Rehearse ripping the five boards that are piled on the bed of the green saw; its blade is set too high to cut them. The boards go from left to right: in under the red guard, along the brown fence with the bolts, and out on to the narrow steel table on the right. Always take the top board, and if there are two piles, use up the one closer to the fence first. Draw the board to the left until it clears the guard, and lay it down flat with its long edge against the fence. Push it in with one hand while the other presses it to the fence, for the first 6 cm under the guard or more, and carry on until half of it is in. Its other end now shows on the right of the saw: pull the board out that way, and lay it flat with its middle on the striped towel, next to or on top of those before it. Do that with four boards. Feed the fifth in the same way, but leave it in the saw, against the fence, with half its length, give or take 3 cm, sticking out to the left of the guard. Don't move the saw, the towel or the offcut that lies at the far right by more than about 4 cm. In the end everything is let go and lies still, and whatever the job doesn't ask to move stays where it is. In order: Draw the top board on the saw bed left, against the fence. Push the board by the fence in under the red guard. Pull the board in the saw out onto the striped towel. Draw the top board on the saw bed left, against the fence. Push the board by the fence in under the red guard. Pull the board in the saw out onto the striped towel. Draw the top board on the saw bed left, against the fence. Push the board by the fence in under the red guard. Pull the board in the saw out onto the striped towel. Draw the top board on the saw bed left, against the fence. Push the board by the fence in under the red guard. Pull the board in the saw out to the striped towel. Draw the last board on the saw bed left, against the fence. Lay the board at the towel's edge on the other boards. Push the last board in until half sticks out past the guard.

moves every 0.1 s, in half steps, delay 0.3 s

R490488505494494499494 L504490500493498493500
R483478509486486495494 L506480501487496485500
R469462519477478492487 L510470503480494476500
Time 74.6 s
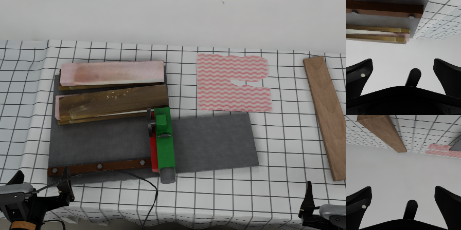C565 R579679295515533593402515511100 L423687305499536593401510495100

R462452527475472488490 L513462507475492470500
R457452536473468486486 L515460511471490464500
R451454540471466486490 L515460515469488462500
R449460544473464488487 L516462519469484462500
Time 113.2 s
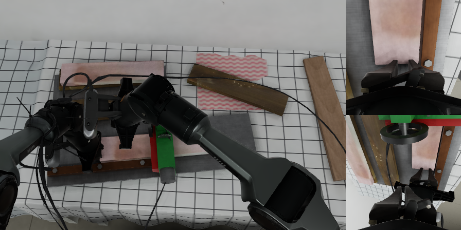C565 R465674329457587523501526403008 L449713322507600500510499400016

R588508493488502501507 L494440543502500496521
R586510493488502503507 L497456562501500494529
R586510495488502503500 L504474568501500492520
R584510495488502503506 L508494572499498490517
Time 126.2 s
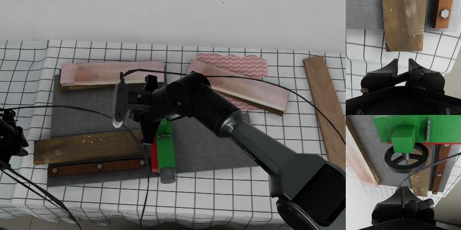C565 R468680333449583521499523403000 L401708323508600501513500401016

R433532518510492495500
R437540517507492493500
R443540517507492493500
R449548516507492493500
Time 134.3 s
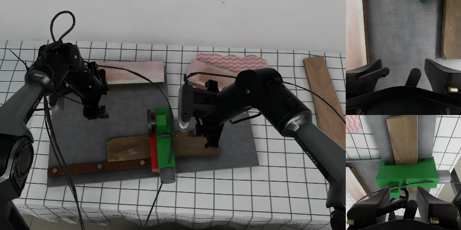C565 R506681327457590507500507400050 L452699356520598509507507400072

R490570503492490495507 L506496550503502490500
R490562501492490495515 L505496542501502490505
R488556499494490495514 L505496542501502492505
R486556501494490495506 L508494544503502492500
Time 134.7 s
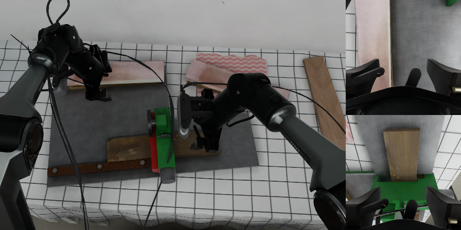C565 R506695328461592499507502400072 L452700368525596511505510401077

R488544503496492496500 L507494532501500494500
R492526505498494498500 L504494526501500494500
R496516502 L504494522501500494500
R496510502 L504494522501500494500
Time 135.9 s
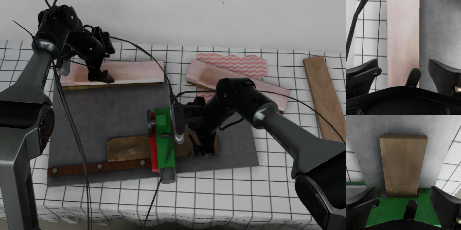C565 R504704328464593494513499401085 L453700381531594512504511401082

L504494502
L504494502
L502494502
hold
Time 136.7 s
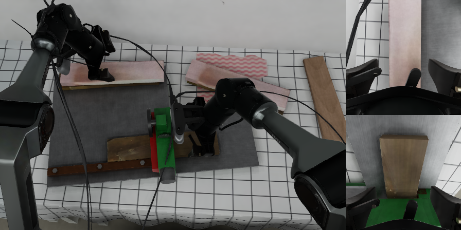C565 R504704328464593494513498401085 L454699381532594512504512401082

R502528502 L500528498492500501500
R504534502 L500534498492500501500
R508534497 L500532498492500501500
R508532497496502500500 L500526500494498500500
R508528495 L500520500494498499500
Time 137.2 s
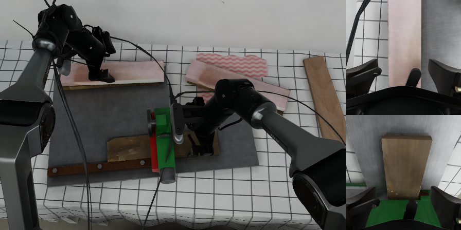C565 R504707329464593495514500401085 L454703381532594510504509400082

R508526495 L500518500
R510524495 L500518498494500500500
R510524495 L500520498
R510520495 L500514498
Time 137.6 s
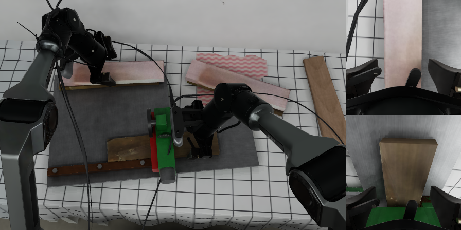C565 R503710328463593494514499401085 L453706381533594507504506400082

R512516495 L500510500
R512512495 L500506500
R512510495 L500504500
R510508495
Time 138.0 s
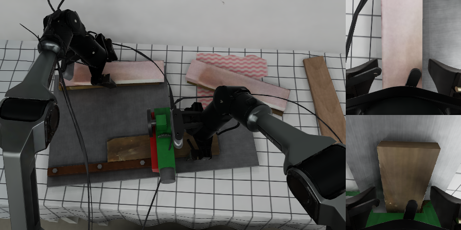C565 R503713328463593494514500401085 L453708381533594505504504400082

R510508495
R508508497
R506504498500502498464 L500502500498500500467
R502502498500502498464 L502502500498500500467
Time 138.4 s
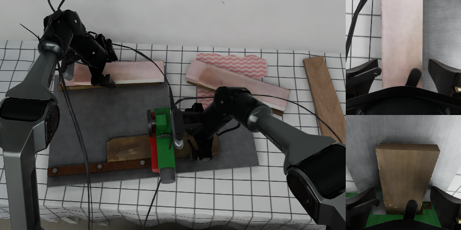C565 R504713328463593494514499401085 L453709381533594505504504400082

R500500500500502500478 L502502500498500500481
R500498500500500500486 L500502500500500500487
R500500500500500500486 L500502500500500500487
R500498500500500500486 L500502500500500500487
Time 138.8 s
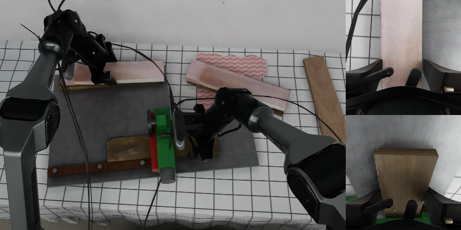C565 R504714328463593494513498401064 L453709381533594504504503400063

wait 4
R530498504 L496488498502500500490
R561498505 L492476499506500500490
R581498509 L490466499508500499490
R589498511 L474468478506498500490
R589498509 L461470461504496500490
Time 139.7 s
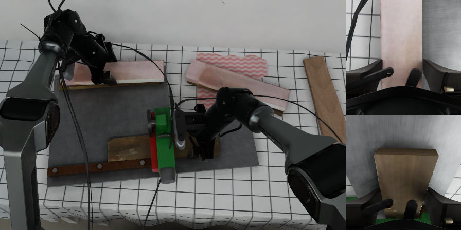C565 R508714328463593494513498401064 L453709381532594504504503400063

R589496505 L456474449502496500490
R589496505 L454478448504494498490
R589498505500494500490 L455478445504496498490
R587496505500494500490 L458478447504496498490
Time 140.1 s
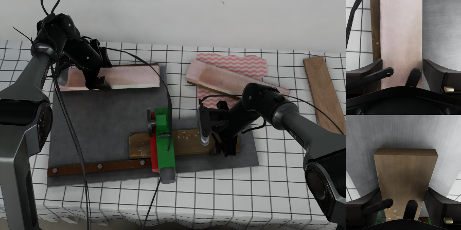C565 R522714331463593495510499401064 L448707373532595502505500400063

R589496503 L460478447504496498490
R589496503502498500490 L463480443504496498490
R589496503 L465482443502494498490
R585490511500504500490 L481484435
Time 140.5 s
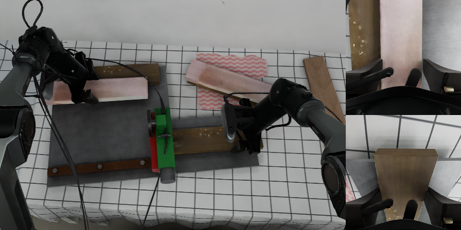C565 R536714332463593495511498401064 L441707363532595501507499400063

R584486519500508500490 L496484430506498498490
R572482522500510500490 L507484435506500498490
R540472547502516502490 L513484437508500497490
R513462565500520502490 L515486437508498499490
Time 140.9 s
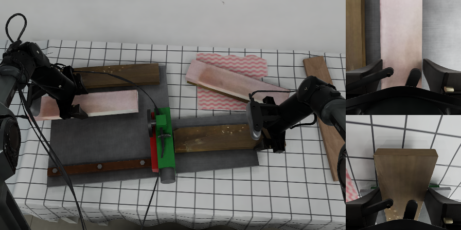C565 R551714334463593496506498400064 L437706350532595500509497400063

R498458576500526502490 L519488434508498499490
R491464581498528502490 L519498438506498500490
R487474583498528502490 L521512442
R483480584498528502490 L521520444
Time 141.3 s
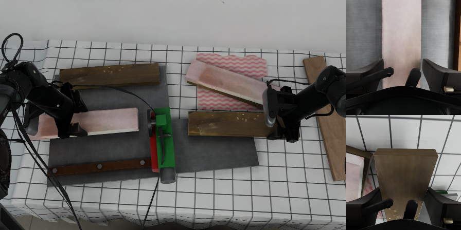C565 R557710344463593502495500400064 L438705338532595501510498401051

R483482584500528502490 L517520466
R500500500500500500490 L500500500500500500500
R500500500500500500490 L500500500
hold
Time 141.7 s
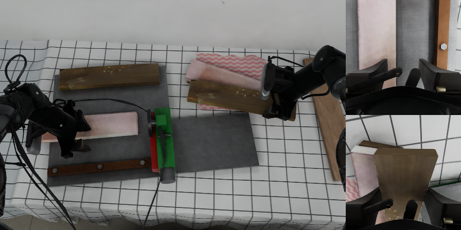C565 R556708358464593507477499403064 L441709328532595501511498401050

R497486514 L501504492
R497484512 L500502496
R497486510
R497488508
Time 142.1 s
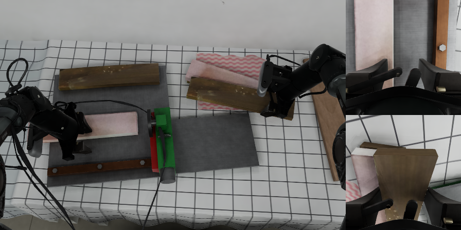C565 R556710357464593505477497403064 L441709329532595502510498401050

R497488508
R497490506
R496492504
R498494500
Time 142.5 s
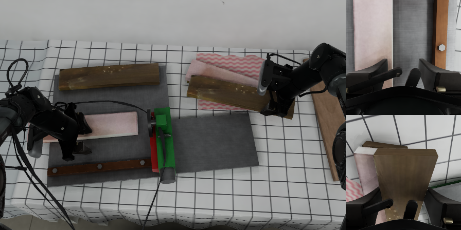C565 R556709357464593506477498403064 L441709329532595502510498401050

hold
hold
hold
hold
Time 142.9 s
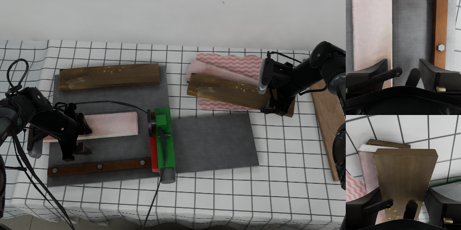C565 R556708358464593507478499403064 L441709328532595501510498401050

R492492529500510502490 L498484504500500502522
R485484557500518502490 L497470508500500502522
R482482576500526502490 L495458512500500504511
R486504551500518500490 L487462533501502510508
R494528521498508498490 L480472552501504516508
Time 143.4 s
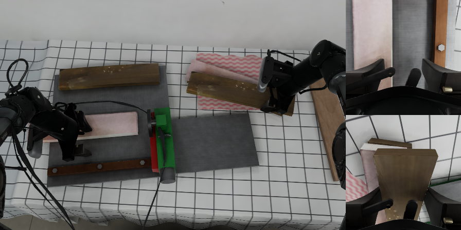C565 R555707362464593509474499404064 L441708329532595502511498401071

R500538504 L477488562501504518511
R502538502 L477502560498502520507
R502526502502500498515 L485506537497502512500
R502518502502500498515 L493502517497502506500
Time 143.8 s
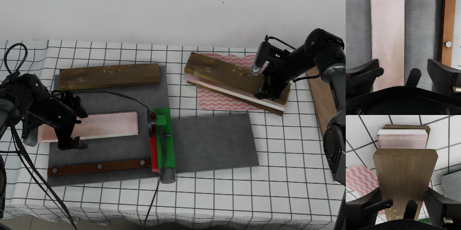C565 R553708368464593510466497406064 L438703337525597504510502400082

R502514502502500498510
R502514498
R502514498
R500514498
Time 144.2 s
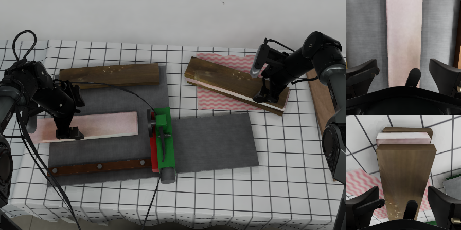C565 R553709369464593511466498406077 L436704341520598504509502400085

R500480496502498498500
R500448496506498500500
R501438494506500500500
R482446477506498501488
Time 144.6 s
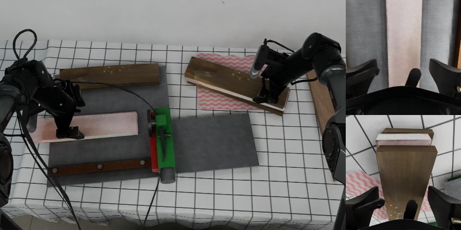C565 R553710369464593512466499406077 L436704341520598503508501400085

R460460459502498502488
R452474454500496502494
R444476452502498504486
R444474452502498506486
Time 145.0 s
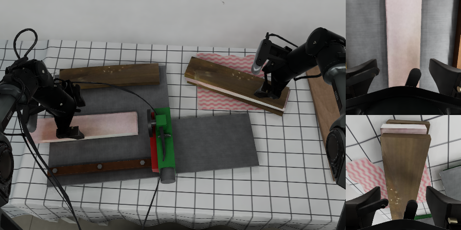C565 R551701366464592515468502405066 L436704341520598502508500400085

R446474456502500506494
R444472456504498506486
R442470453504498506486
R446472454504500506494
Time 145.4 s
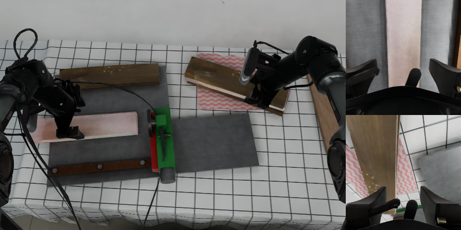C565 R541697357461591514470502404052 L436704341520598502508500400085

R444472454502500506486
R442472453502500506487
R446474454502500506494
R444474452502498506486
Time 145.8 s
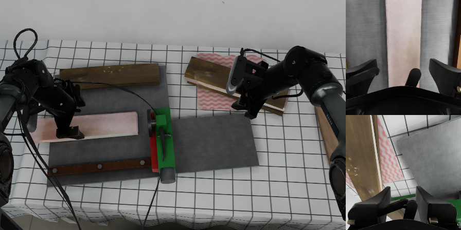C565 R532692349459590515473504404032 L436704341520598502508500400085

R446474454502498506486
R450476458502500506494
R466482473
R472486478502502502487
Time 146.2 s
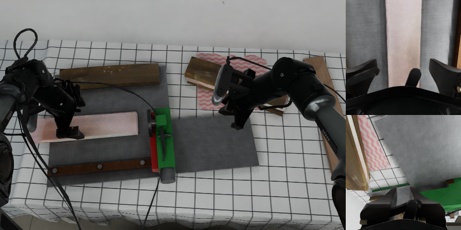C565 R522688341456588515475504403013 L436704341520598502508500400085

R476486480502502502487
R478488480
R483490483502500502500
R487492487
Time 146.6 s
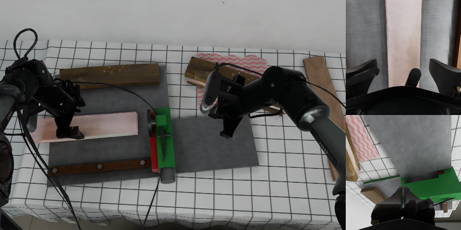C565 R516685336454587516475505403000 L436704341520598502508500400085

R489494489
R489494491
R489494491
R491494491
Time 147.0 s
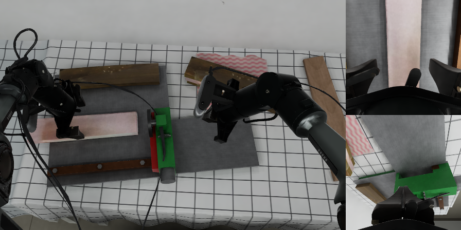C565 R513684333453587516476505403000 L436704341520598502508500400085

R496496494
hold
hold
R504500502
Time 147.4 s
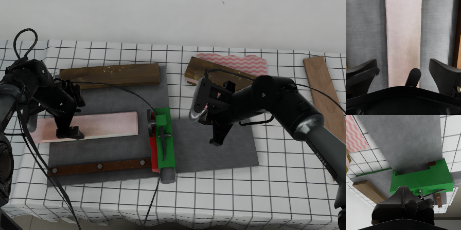C565 R510683331453587516476505403000 L436704341520598502508500400085

hold
hold
hold
hold
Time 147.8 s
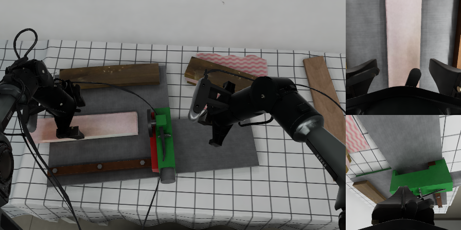C565 R511683331453587517475505403000 L436704341520598502508500400085

hold
L500516500
L500528500
L500534500
L500532500
L500528500
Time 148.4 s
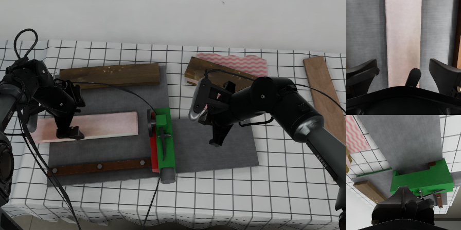C565 R511683332453587517475505403000 L436705341520598501509499400085

L502524500
L502524498
L504522498
L504522498
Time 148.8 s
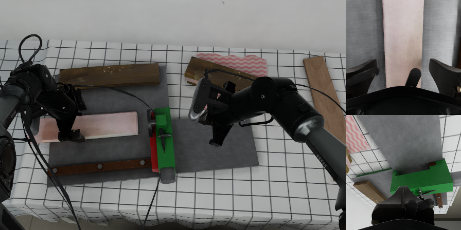C565 R511683332453587517475505403000 L435709341519598501508499400085

L504518500
L504512500
L504508500
L504506498
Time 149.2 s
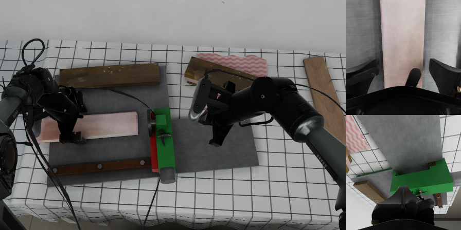C565 R511683332453587517475505403000 L435712341519598501508499400085

L504506498
L504504498
L502502500500498500464
L500500500500498500464
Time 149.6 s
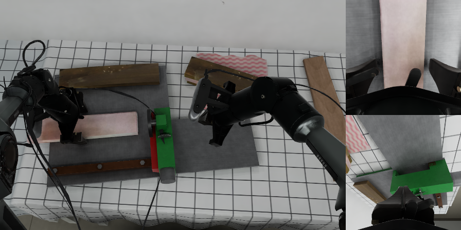C565 R511683332453587517475505403000 L436713341519598501508500400085

L500500500500498500478
L500500500500500500487
L500500500500500500487
L498500500500500500487
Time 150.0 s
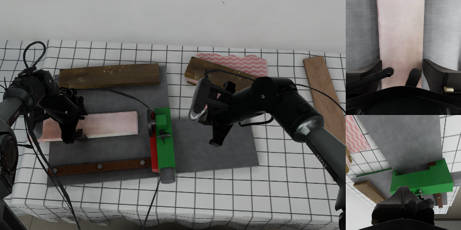C565 R511683332453587517475505403000 L436713341520598501508500400063

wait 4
L494482499
L488464499
L504466476
L518470452502498502490
L531480433
L536488429
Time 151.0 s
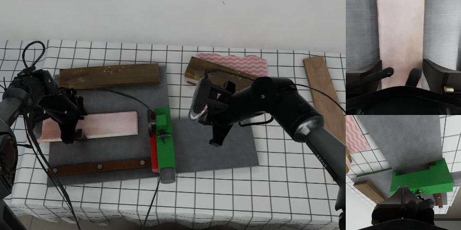C565 R511683332453587517475505403000 L436711340520598501508499400063

R474488504504494502500 L524500456
R451476508506490503500 L511510485
R429468512510486505500 L502512504506498500490
R423472514510486503500 L501508508
